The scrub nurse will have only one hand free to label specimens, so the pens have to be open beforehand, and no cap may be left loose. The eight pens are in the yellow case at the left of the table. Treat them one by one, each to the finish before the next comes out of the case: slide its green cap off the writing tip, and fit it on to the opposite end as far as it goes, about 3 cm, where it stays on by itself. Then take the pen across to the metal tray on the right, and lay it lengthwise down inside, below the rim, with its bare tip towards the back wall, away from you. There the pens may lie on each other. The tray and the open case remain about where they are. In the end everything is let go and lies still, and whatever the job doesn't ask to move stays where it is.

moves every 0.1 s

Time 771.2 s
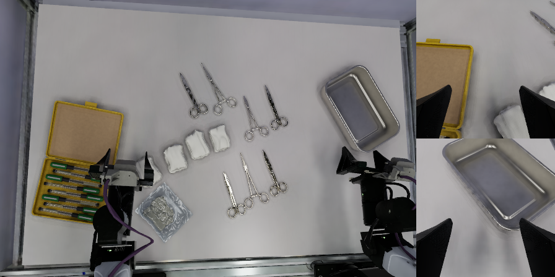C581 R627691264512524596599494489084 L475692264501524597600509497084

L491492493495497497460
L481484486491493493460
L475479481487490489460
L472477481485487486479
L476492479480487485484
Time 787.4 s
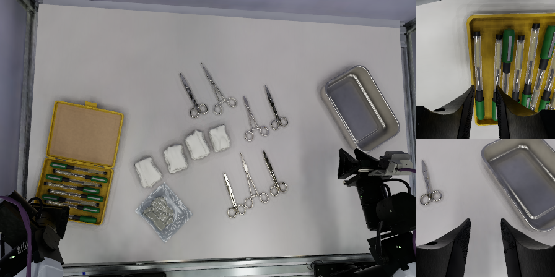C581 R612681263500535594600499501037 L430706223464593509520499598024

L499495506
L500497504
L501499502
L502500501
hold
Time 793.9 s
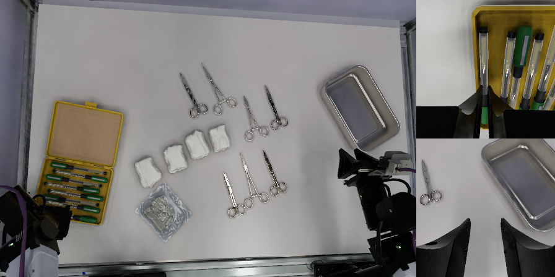C581 R612681263500535594600499501037 L432712221471596500519506598004

L503505507
L503505506
L503505506
L503505505
L503505505
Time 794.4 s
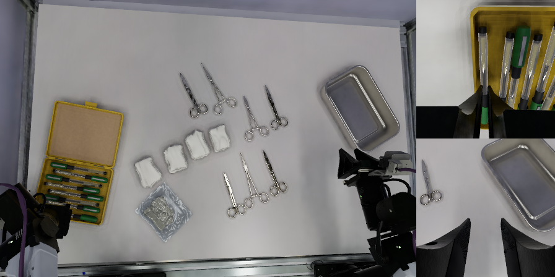C581 R612681263500535594600499501037 L432712221471596499518506598004

L503505505
L503505505
L503505504
L503505504
L503505504
L503505504
L503505504
L503505504
L503505504
L503505503
L503505503
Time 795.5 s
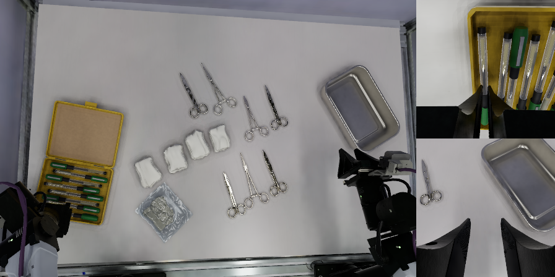C581 R612681263500535594600499501037 L432712222471596499518506598004

L503505503
L503505502
L503505502
L503505502
L503505502
L503505502
L503505502
L503505502
L503505501
L503505501
L503505501
L503505501
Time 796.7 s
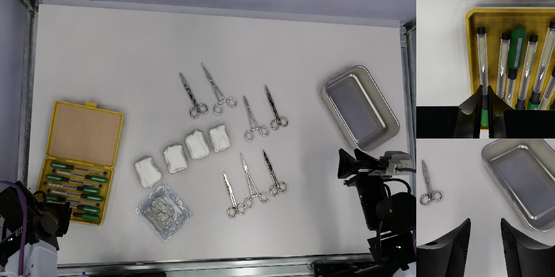C581 R612681263500535594600499501037 L432712223471596499518506598004

L504505501
L504505501
L504505500
L504505500
L504505500
L504505500
L504505500
L504505500
L504505500
L504505500
L504505500
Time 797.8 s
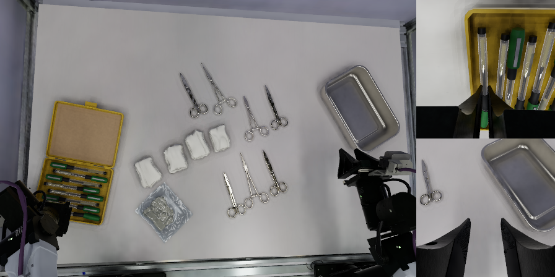C581 R612681263500535594600499501037 L432712223471596500518506598004

L504505500
L504505500
L504505500
L504505500
L504505500
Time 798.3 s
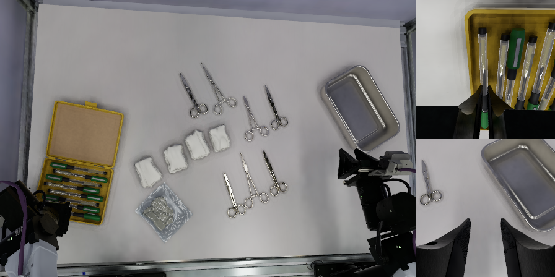C581 R612681263500535594600499501037 L432712223471596499518506598004

L504505500
L504505500
L504505500
L504505500
L504505500
L504505500499501498506
L504505500499501498506
L504505500499501498505
L503502501
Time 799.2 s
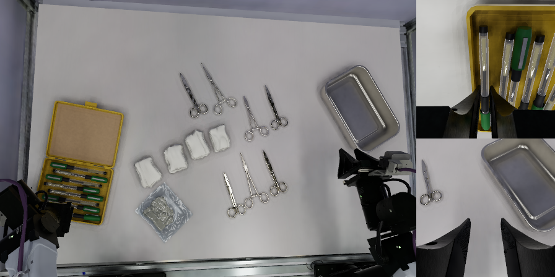C581 R612681263500535594600499501037 L433713222472596497518508598009

L501499504
L501498504
L500499504
L500501503
L499502503
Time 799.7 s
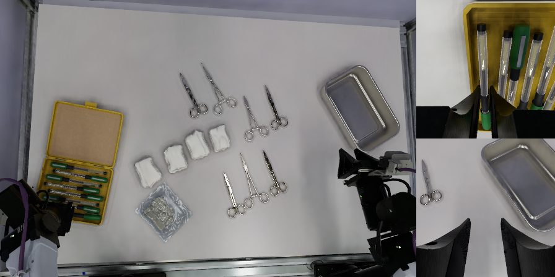C581 R612681263500535594600499501037 L433714222473596498519508598009

L499504502
L499504501
L500504500
L500503500
L500503500
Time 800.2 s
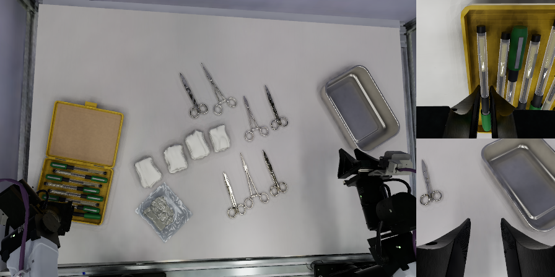C581 R612681263500535594600499501037 L433714223472596499519507598009

L500503500
L500503500
L500503500
L500503500
L500503500500500500490
L500503500500500500490
L500503499499500500493
L500503499499500501493
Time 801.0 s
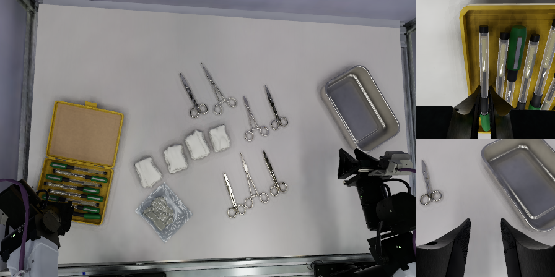C581 R612681263500535594600499501037 L433714223472596499519506598007

L500503499499500500493
L500501499
L500499499
L502498499
L504497498
L507497498
L509497497
L509497496
L509497495
L509497494
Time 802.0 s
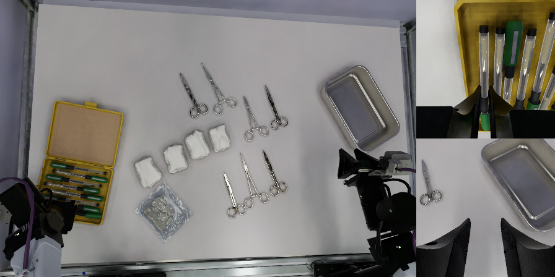C581 R612681263500535594600499501037 L434714223472596499520507598007

L508497494
L507497494
L505497494
L505497494
L505497494
L505497494
L505497494
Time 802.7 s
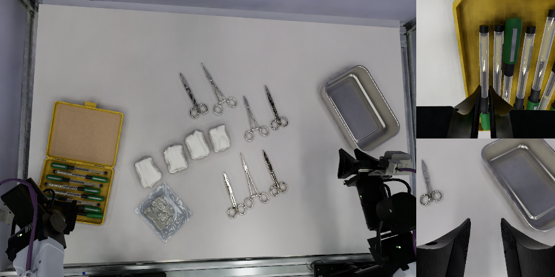C581 R612681263500535594600499501037 L435714223471596500519506598007

L504498495
L502498496
L500499498
hold
hold
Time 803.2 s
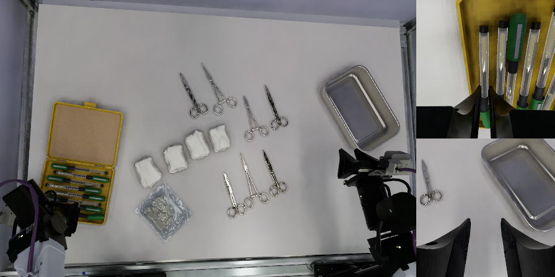C581 R612681263500535594600499501037 L437713222473596498519507598007

L498499501
L498499501
L498499501
L498499501
L498499501
L498499501
L498499501
L498499501
L499499501
L499499501
L499499501
L499499501
hold
R487485500498498501500 L502479504501501499493
R474469500497496501500 L506459506501502498493
R465466500494492503500 L513449512503506495493
R466470500493490505500 L521450516506510493493
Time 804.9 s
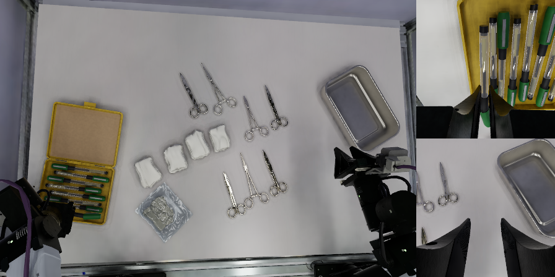C581 R604673264493536593600499508037 L437702225472596502521504598007

R475489496489491505500 L528462513505512490493
R476503493485489505500 L536473512503513488493
R471507493483486506500 L539475517505514487493
R470505495484485507500 L538477521506514488493
R469503495485484507500 L539478525509513489493
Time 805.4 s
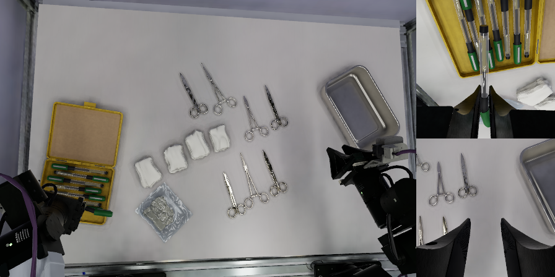C581 R596670263481548585598505519037 L448691231484598511535496593007

R469502494485483508500 L540480527511512490493
R472502494486484508500 L539482528511511491493
R473501494486484508500 L540484530513510491493
R473501494486483508500 L540484533514508491493
R476501495486484508500 L538486533514506491493
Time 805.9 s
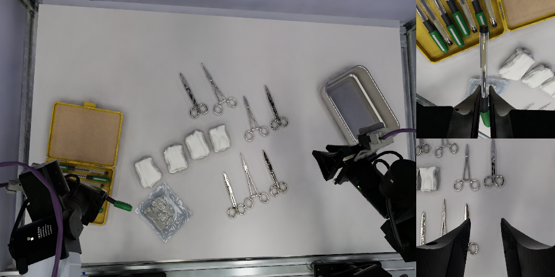C581 R586670262463559572592516534037 L462687238494598521549485586007

R477500495486484508500 L539486538516505490493
R478501494486484508500 L539486541517503489493
R478500493487484508500 L538487541518503489493
R478500493486484508500 L540488542518502488493
R478500492486484508500 L542489542518501487493
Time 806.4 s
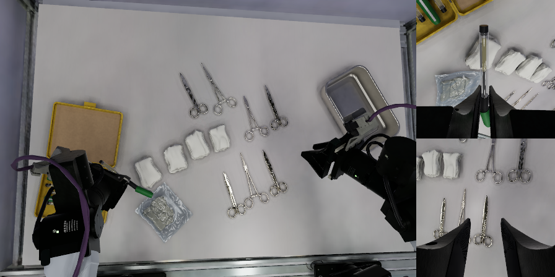C581 R579671261448566555585529545037 L475684248504594535553468579007

R479499493486484508500 L542491540517500486493
R479500492486484508500 L544494538517499485493
R479500491485484509500 L544496537516498485493
R480500490485485509500 L544496537516498485493
R479500490485485509500 L545494538516498485493
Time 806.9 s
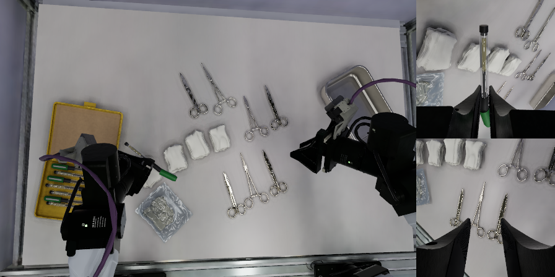C581 R572671261438569537576541551037 L488682257514587548550452572007

R479500489484485509500 L546494539517497484493
R479499489484485509500 L545496536516497484493
R477500487484485509500 L547496535517496486493
R475501485483485510500 L547494535519495487493
R475500485483485510500 L546492534520495489493
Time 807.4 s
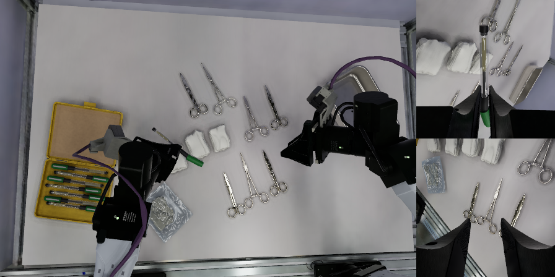C581 R566672261429569515565555553037 L506682267524575562542434563007

R472501484482484510500 L545492533521494489493
R471501482482484510500 L543490531521494490493
R472501481483485509500 L541490528521494490493
R479499481486489508500 L530489524517495491493
R481499482488491507500 L524489518516495492493
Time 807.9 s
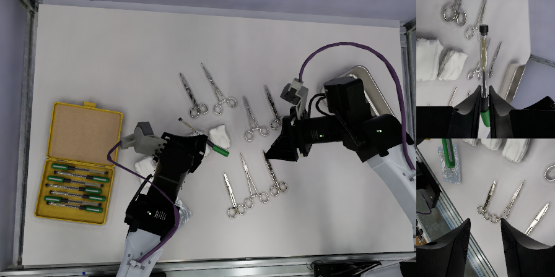C581 R557675259425566495555566551037 L520682273527562574537423552007

R482499484489492507500 L520489513514495493493
R481499487491493507500 L522492507512496494493
R482500488491494506500 L521495504510497494493
R485500487492495506500 L517496505509497495493
R487497489492495506500 L513497505508497495493
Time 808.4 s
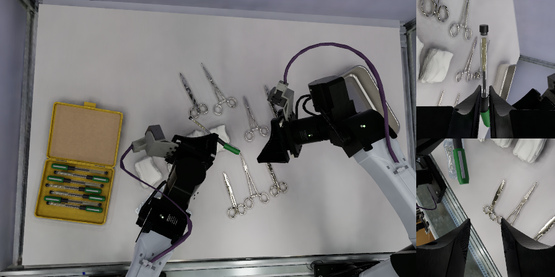C581 R553677257425564487551570550037 L526680273526554580534417545007

R488496490493496506500 L512497505508498495493
R488496491493496506500 L512497504507498495493
R488498490493496505500 L513497504507498495493
R489497490493496505500 L512497504506499496493
R491496491493497505500 L509497504506499496493
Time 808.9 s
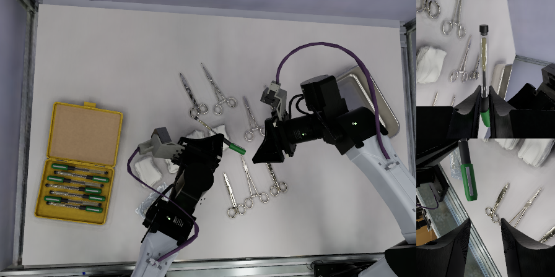C581 R550678257424563483549572549037 L529680273526550583533415541007

R493494491494498505500 L506498504504499496493
R495493491494498505500 L505499504504499496493
R495493492495498504500 L505499503503499496493
R495493492495498504500 L505499503503499497493
R495493492495498504500 L505500503503500497493
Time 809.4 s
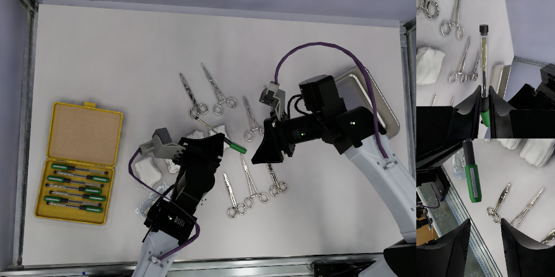C581 R550678257424563483549572549037 L530680274526549583532414541007

R496494492495498504500 L504497503503500497493
R497497494496499503500 L502495503503500498493
R499499496497499502500 L501494502
L501496501
L500498500
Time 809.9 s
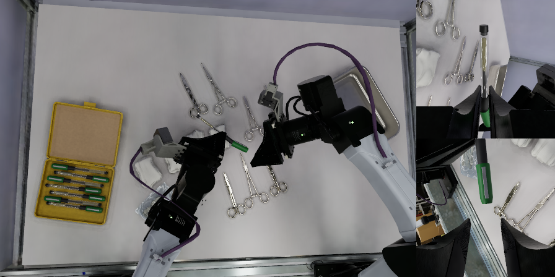C581 R549676255422559479545576546037 L531679274526546585530413538007

hold
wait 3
L508498497501505501493
L515496494502510503493
L523495491503515504493
L528494490505518505493
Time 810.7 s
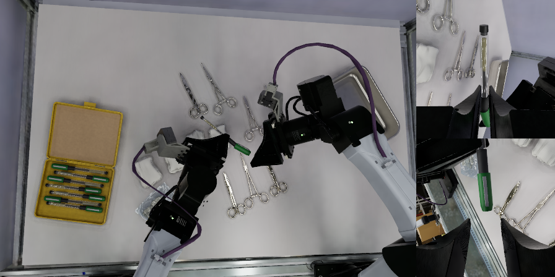C581 R549676255422559478545577546037 L533680273531546583533413536007

R500500501501500499494 L531492491506520505493
R500500501501500499494 L532490492506521505493
R500500501500501499487 L525488496506516504493
R501501500500501499491 L518488499505512502493
R501502500500501499493 L511492500504507502493
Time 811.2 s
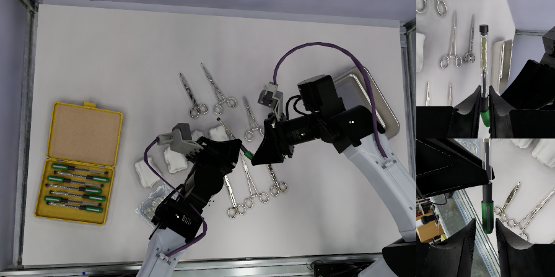C581 R548676255422559479544576547023 L541678270542545579542413527007

R501502499 L508494501503505501493
R501502499 L507494502502504501493
R501502499 L507494502502504500493
R501502499500500499478 L506494502502503500493
R501502499500500499478 L503498501
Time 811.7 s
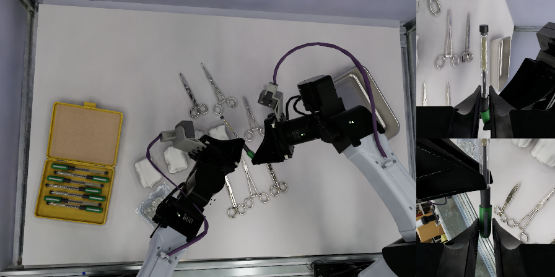C581 R549676255422559479545576546014 L542677270544544578543413524007

R501501499500500499486
R500500499500500500488
R500500499500500500488
R500499500500500500488
L493498507501497500493
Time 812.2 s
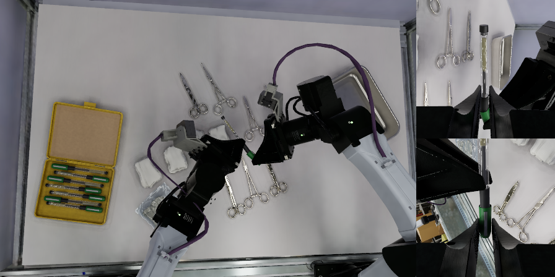C581 R549677255423559478546576546013 L543678270545544578544413524007

R500498501 L486497512501494500493
R499498500 L475497520501491500493
L468497524501489500493
L469497523501490500493
R500498501 L473499518500492500493
L478500513500494500493
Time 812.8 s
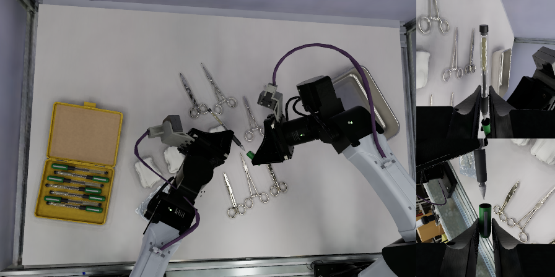C581 R549677255423559478546576546013 L535677276538544581542413527007

L482500510496501496493
L485501506492508493493
L490502502489514489493
L495505496486519488493
L499508491484522488493
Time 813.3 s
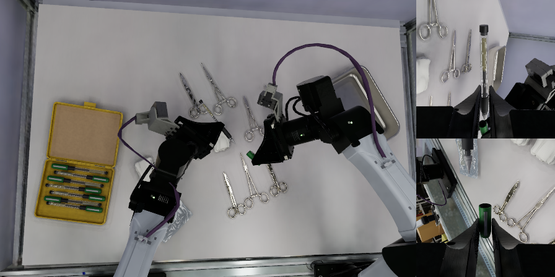C581 R549677255423559478546576546013 L530676280549544575536411529007

L501508488482523487493
L501507487482523487493
L500506485482523486493
L500506485502527502493
L499505485523530518493
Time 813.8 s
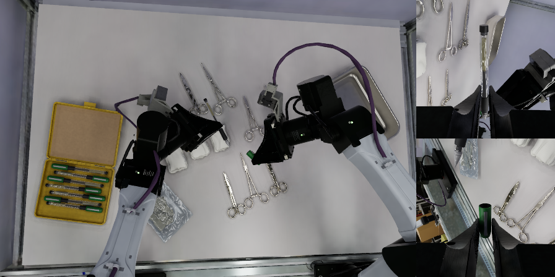C581 R549677255422559479545576546013 L530677279571545555535411529007

L500503486543533530493
L499502490553534536493
L497502492559534538493
L498499492561534540493
L497496492564534540493
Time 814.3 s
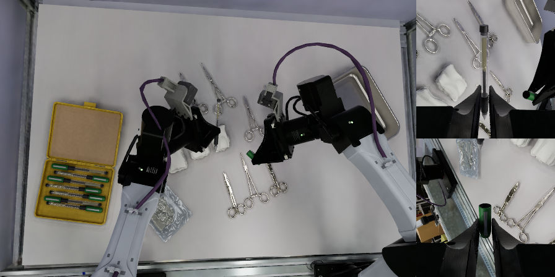C581 R549677255422559479545576546013 L531680277573544552566437460007

L496493495566533540493
L494494497566533541493
L493500496565531541493
L492505495564531542493
L491508494563530542493
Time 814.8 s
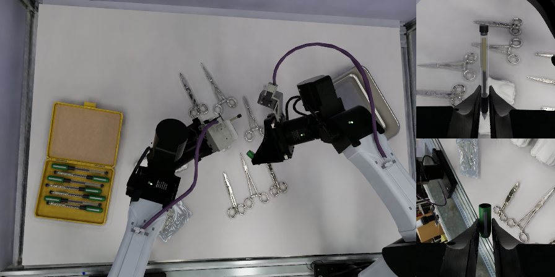C581 R549677255422559479545576546013 L531678276576539553549519415007

L492504497565531542493
L493499498566531541493
L494496499567532541493
L494495499567532540493
L499495497550525529493
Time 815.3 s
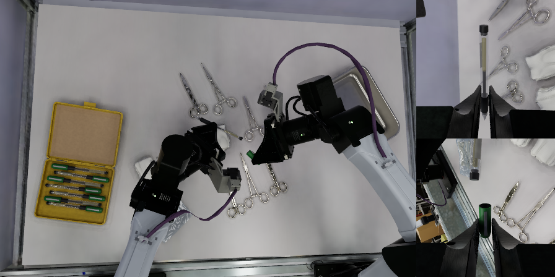C581 R549677255422559479545576546013 L530680276577538550493585447007

L503496494533518519493
L507496493518511510493
L508499491509507505493
L507503490503505503493
L506505490500505502493
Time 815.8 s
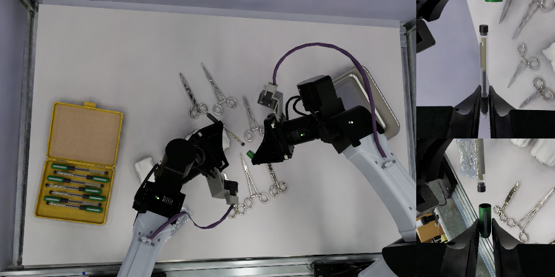C581 R549677255422559479545576546013 L533678276580537548475592471007

L505507491499504502493
L503507492498503501493
L503507492497502500493
L501507493496501500493
L501508493496501500493
L500508493496501500493
L500508493496501500493
L500507494496501500493
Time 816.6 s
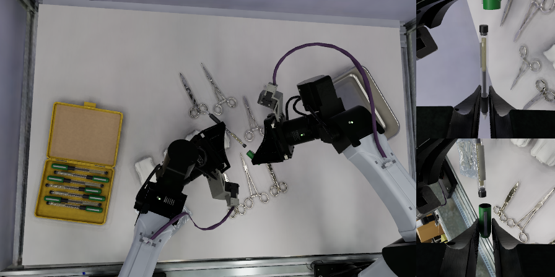C581 R549677255422559479545576546013 L534678276580537547474593473007

L500508494496501500493
L499507494496501500493
L499507495497500500493
L499507496497500501493
L498506497
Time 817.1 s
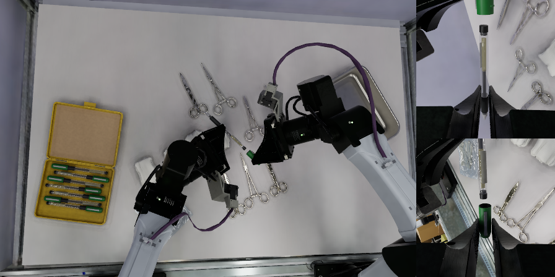C581 R549677255422559479545576546013 L534679274581538545473592471007

L499502499
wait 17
L500499501
L500498502
L500498502
L500497502
L500498502
L500498502
L500497502
L500497502
L500497502
L500497502
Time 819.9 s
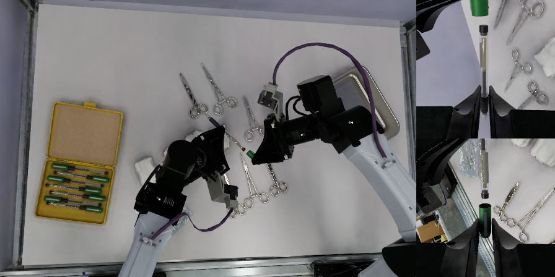C581 R549676255422559479545576546013 L534680274581539544473591470007

L500497502
L500496502
L500496502
L500496502
L500497502
L500498501
hold
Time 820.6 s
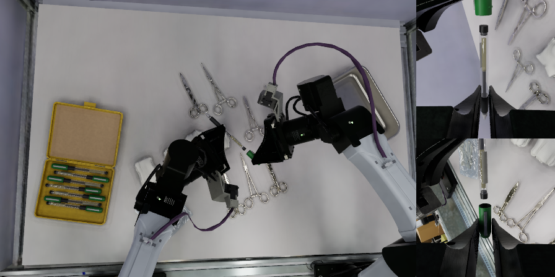C581 R549676255422559479545576546013 L534679274581539545473591470007

hold
L505500497500501500493
L510500493500503500493
L514500490500504500493
L517500488500505500493
R499499502501500501490 L520500482499506498493
R497499505502500503490 L523500477497507497493
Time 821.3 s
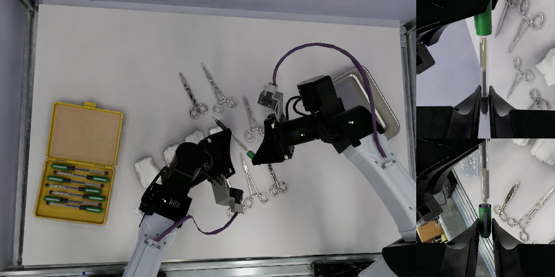C581 R549677255423560479546576546013 L539679271582539541472591471007

R494497508504500504490 L527500470496509496493
R492496511506500506490 L531499464495511495493
R492496511505500506490 L524499469496510495493
R490495513506499507490 L524498466497512495493
R489495514508499508490 L527498464497515494493
